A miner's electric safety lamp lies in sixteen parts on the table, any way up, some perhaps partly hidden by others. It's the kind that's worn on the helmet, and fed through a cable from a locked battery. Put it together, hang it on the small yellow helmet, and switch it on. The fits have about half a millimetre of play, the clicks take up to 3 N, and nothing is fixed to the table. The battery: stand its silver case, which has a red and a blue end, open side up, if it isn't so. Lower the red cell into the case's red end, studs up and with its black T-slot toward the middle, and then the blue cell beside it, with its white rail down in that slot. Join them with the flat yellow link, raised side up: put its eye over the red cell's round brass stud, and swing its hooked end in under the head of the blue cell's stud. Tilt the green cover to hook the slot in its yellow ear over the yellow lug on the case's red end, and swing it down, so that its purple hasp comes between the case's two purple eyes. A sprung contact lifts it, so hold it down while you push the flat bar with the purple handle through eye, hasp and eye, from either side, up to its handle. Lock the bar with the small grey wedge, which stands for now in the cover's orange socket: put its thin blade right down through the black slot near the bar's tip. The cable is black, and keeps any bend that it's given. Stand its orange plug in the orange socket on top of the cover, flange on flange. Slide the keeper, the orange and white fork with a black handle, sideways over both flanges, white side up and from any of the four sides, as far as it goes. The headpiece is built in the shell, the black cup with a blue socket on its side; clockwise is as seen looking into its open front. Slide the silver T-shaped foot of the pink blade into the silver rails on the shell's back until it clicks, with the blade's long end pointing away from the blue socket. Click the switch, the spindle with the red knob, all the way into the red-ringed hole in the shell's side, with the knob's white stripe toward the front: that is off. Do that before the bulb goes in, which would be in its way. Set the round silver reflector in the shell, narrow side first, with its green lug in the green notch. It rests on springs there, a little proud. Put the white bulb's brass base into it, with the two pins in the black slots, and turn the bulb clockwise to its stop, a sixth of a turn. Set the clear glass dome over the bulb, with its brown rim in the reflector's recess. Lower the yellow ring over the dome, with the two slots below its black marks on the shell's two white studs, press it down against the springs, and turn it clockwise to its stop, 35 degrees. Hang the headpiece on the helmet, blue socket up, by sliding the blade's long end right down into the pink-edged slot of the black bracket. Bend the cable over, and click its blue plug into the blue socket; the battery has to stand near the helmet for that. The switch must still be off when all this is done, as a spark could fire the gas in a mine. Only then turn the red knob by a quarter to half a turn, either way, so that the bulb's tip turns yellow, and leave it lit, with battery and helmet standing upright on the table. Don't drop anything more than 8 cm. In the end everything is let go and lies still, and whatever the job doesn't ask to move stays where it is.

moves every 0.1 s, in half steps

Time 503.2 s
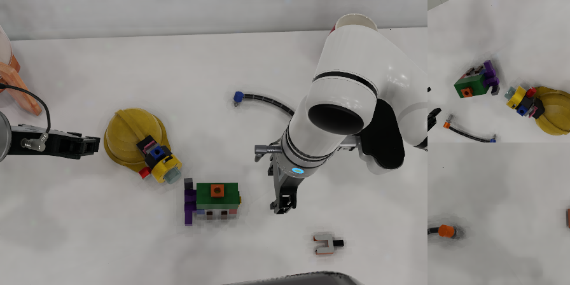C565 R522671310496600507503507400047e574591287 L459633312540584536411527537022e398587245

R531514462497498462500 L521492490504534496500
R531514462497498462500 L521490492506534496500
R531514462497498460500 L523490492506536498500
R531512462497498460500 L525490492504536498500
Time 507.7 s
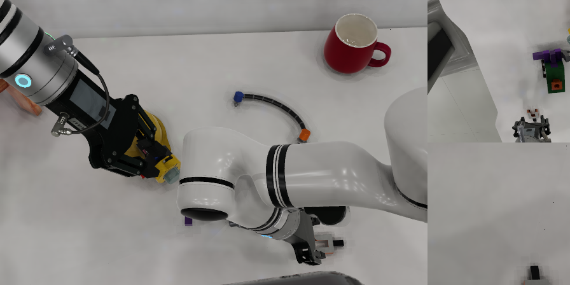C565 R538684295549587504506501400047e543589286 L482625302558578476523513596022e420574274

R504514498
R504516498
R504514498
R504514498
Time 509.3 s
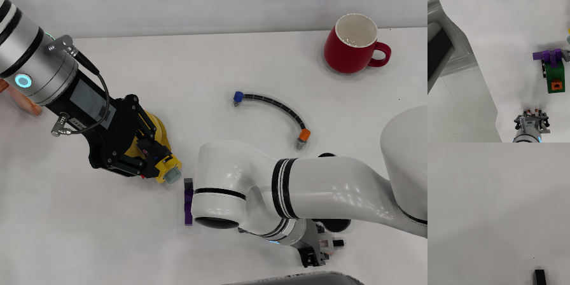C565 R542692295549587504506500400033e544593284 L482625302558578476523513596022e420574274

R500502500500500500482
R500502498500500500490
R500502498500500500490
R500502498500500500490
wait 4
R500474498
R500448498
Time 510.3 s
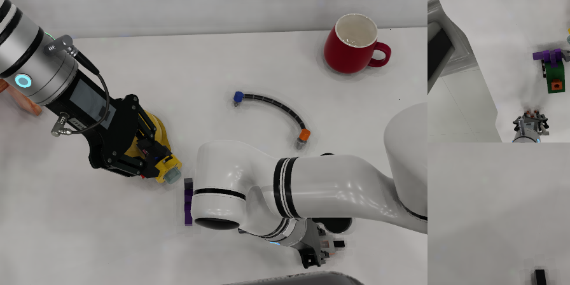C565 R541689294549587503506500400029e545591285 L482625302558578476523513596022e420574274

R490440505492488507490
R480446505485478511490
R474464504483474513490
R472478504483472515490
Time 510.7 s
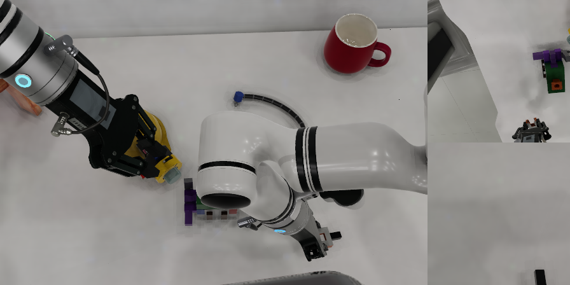C565 R537680295542591501523491403029e550585290 L482625302558578476523513596022e420574274

R470484502485470517490
R470486504485470515490
R470486500485470515490
R468484502487472517490
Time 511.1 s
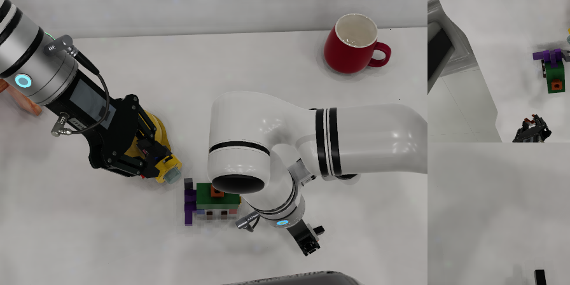C565 R531677295531595499546484413029e554582292 L482625302558578476523513596022e420574274

R470484502489470517490
R470484502489470517490
R470484502489468517490
R470482504491470517490
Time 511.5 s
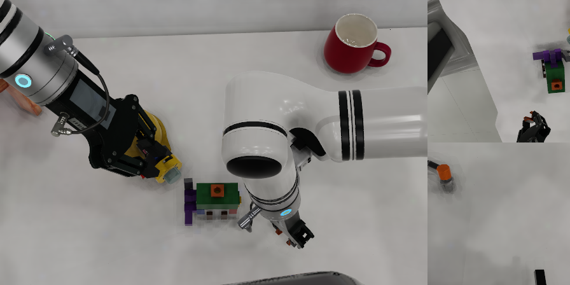C565 R525674295520598498567485428030e558579294 L482625302558578476523513596022e420574274

R470482502493470517490
R468480502493468517490
R470480502495468516490
R470478504495468518490
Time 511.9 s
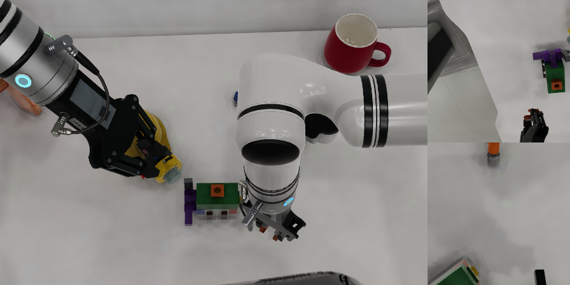C565 R518670296509600497584491447030e562577295 L482625302558578476523513596022e420574274

R470478504497468518490
R472478506499470516490
R472478504499468516490
R470476504501468518490
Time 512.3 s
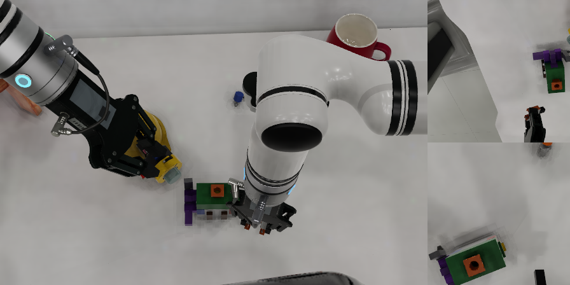C565 R512666297498600497595501469030e566575295 L482625302558578476523513596022e420574274

R472476506501468518490
R472476504503466516490
R472476506505468516490
R472474504505466516490
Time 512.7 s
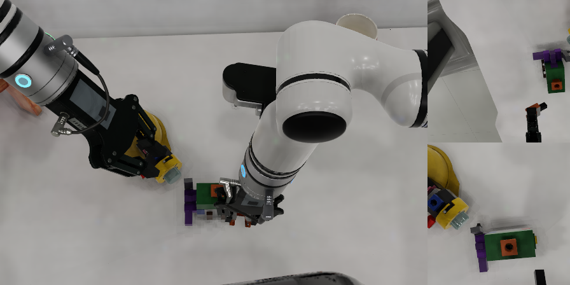C565 R506661298487599498599513495030e570573295 L482625302558578476523513596022e420574274

R474474506505468516490
R474474504507468516490
R476476504509468515490
R476476504509468515490
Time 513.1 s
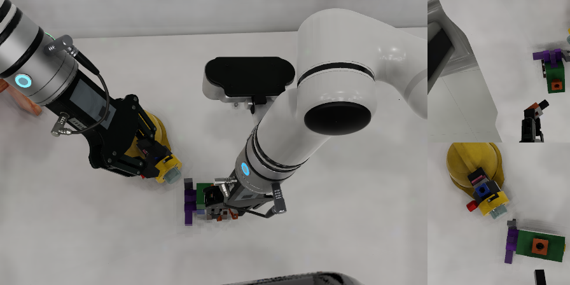C565 R501657298476597499595523521029e573572295 L482625302558578476523513596022e420574274

R476474506509470515490
R476474506511470515490
R478474504511468515490
R478474504513468515490
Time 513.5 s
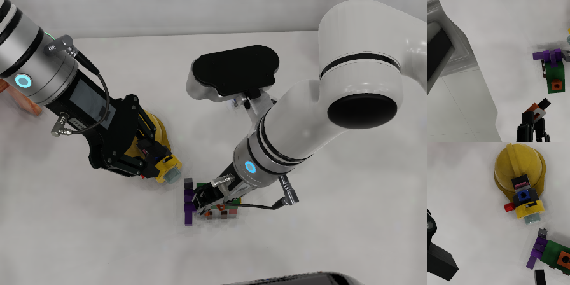C565 R496651299466594500584530545029e577571294 L482625302558578476523513596022e420574274

R480474503513470515490
R480474503515470515490
R482474503515472513490
R482474501517470513490
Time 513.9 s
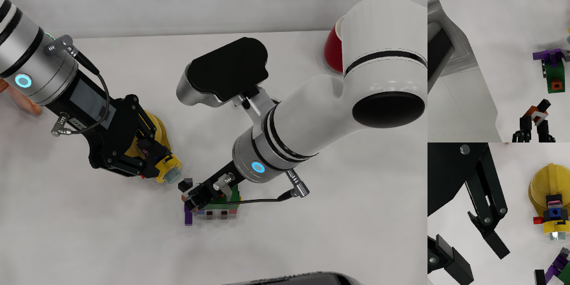C565 R492646300457590501568531566029e581571293 L482625302558578476523513596022e420574274

R482474501517470513490
R482474501517472513490
R484474501519472513490
R484476499519472513490
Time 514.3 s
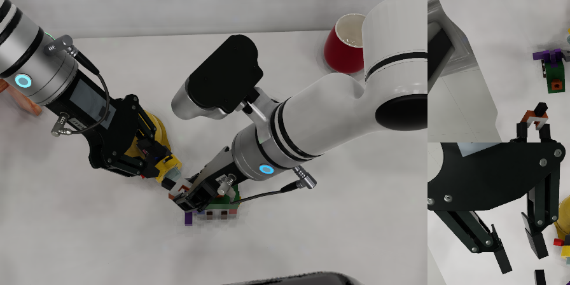C565 R489641299449586503549526583029e585571292 L482625302558578476523513596022e420574274

R486476501521472512490
R486476501521472512490
R488478499521472512490
R488480499521472512490
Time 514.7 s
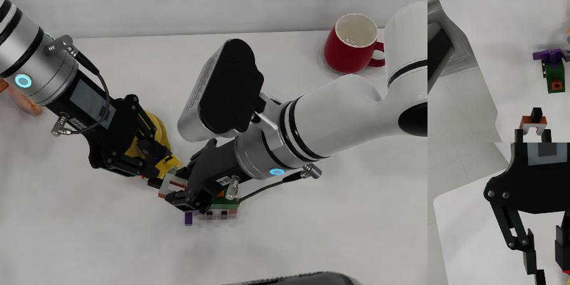C565 R486638299442581504530517594029e588571291 L482625302558578476523513596022e420574274

R494490498513486507490
R498496500
hold
hold
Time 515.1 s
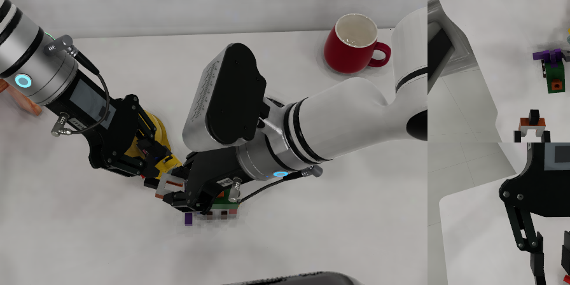C565 R485636299439579505523512596029e589572290 L482625302558578476523513596022e420574273

hold
L484516501
L468530502500502502500
L472526502
L486524499
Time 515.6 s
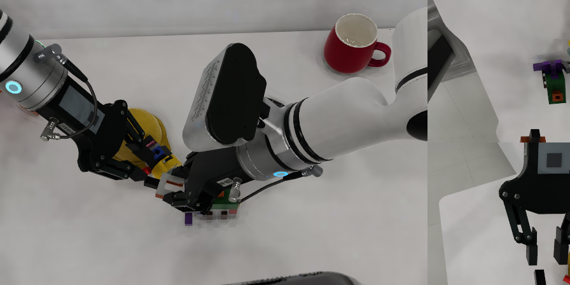C565 R485636299439579505523512596029e589572290 L478629302557579476524512596022e419575273

L490528497
L490528497
L500520496
L506516496
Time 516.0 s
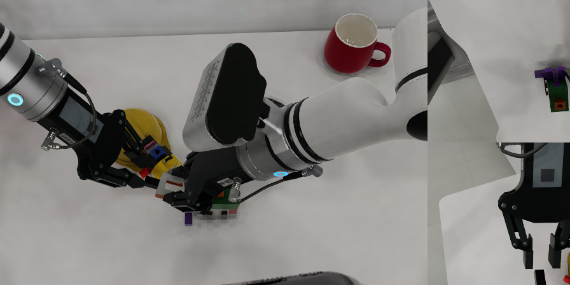C565 R485636299439579505523512596029e589572290 L477633301557579476524513596022e419577272

L510514495
L508512497
L508512495
L508514495
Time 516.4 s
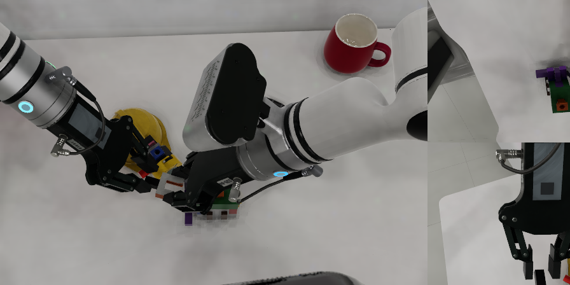C565 R485636299439579505523512596029e589572290 L479636301557579476524513596022e419579271

L506512496
L502506498
hold
L500502500500500500478
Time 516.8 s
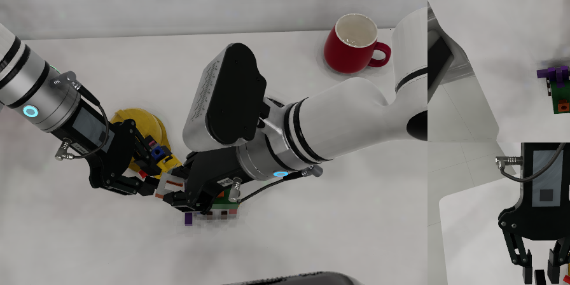C565 R485636299439579505523512596029e589572290 L479636300557579475524513596016e419580271

L500502500500500500478
L500502500500500500489
L500502500500500500491
L500502500500500500491
L500502500500500500491
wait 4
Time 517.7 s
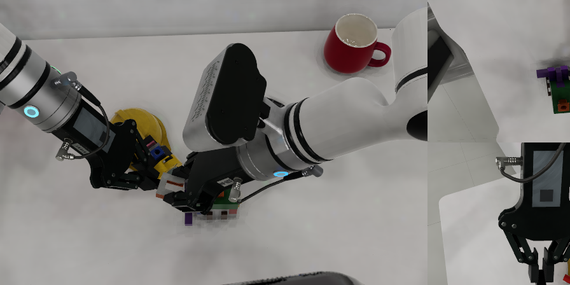C565 R485636299439579505523512596029e589572290 L479637300557578476524513596009e419580271

R498500500500500500516
R498500500500500500516
R500500500500500500512
hold
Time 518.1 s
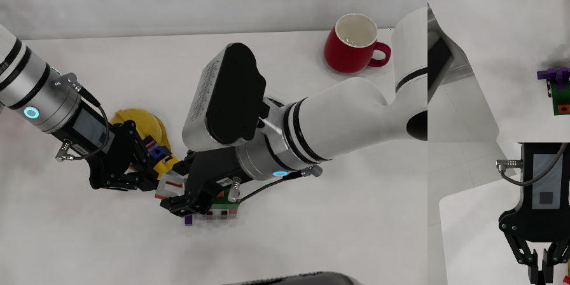C565 R485636299439579505523512596044e589572290 L479637300557579475524513596009e419580271

hold
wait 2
R518480499
R536458497
R540466525496508506480
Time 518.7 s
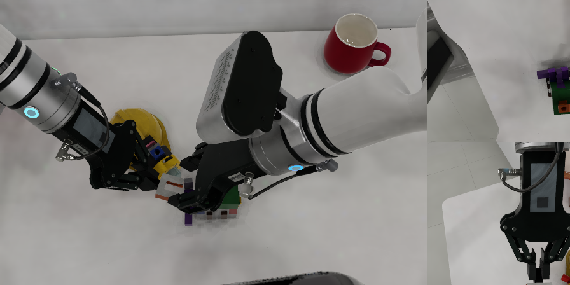C565 R489631299438578505523513596041e593569288 L479637300557579475524513596009e419580271

R538488549491518515480
R533514564487526519487
R527528564487526519500
R519526545491518513500
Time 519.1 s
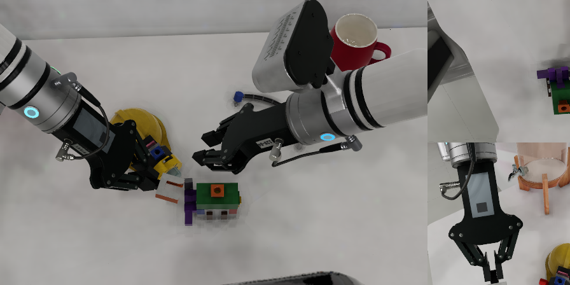C565 R495633311430571510535522591025e602575281 L479637300557578476524513596009e419580271

R523526538493518511500
R529530544493522513500
R538536547493524513500
R541538541493522511500
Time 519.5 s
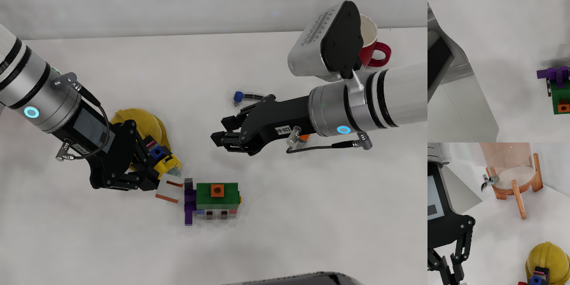C565 R501639320427566517545528585025e606582275 L479637300557578476524513596009e419580271

R545542537493522509500
R547542533493522509500
R548542526493520509500
R552546524492522507500
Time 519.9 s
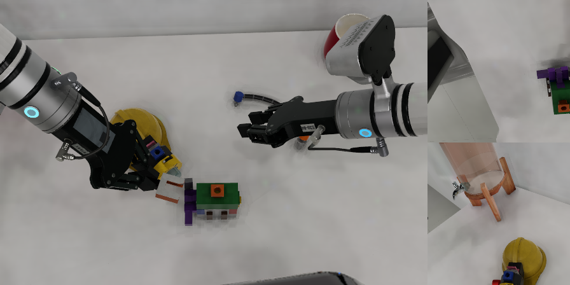C565 R510647327426563525555534576025e608588267 L479637300557578476524513596009e419580271

R552546522494522504500
R551544516494520504500
R553546514494520504500
R553546512494520504500
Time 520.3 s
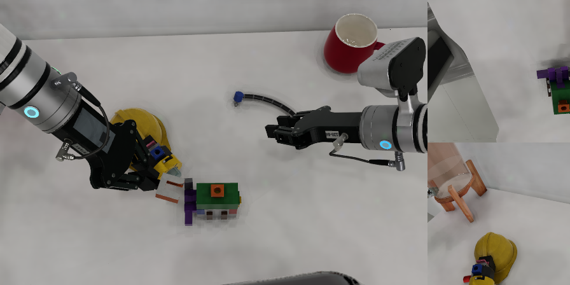C565 R521656331429562534564537567025e610594259 L479637300557578476524513596010e419580271

R552546504494518502500
R554546498492518501500
R554546494494518500500
R554546494496518500500
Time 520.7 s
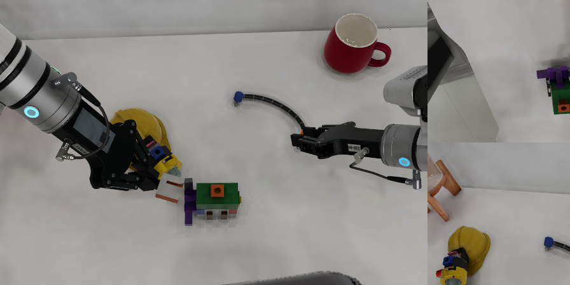C565 R532666331433563540572540558025e611597252 L479637300557579476524513596010e419580271

R550544492494516502500
R542536495494514502500
R534528495494512502500
R518516497498506500500
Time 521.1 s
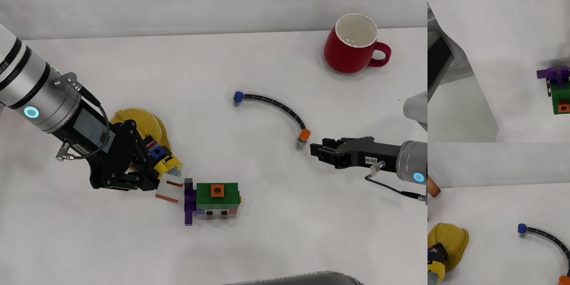C565 R540672330436563544576542550025e610600246 L479637300557579476524513596010e419580271

R514514497498506500500
R514514497
R518516497498506500500
R514512499498506500500
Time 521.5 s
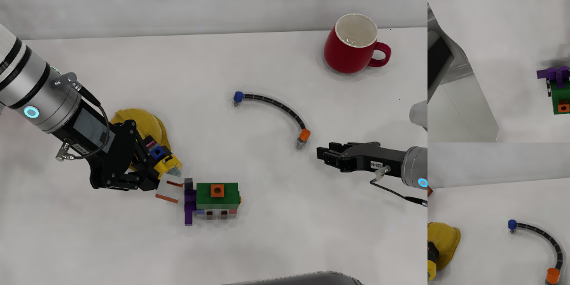C565 R543675330438564545578542547025e610601245 L479637300557579476524513596010e419580271

R510510499
R512510499498504500500
R512510497
R510510497498504502500
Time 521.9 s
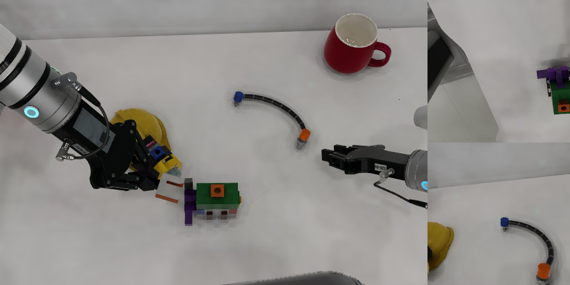C565 R545677330439564546579542545025e610602244 L479637300557579476524513596010e419580271

R506506498
hold
hold
hold
R496502504
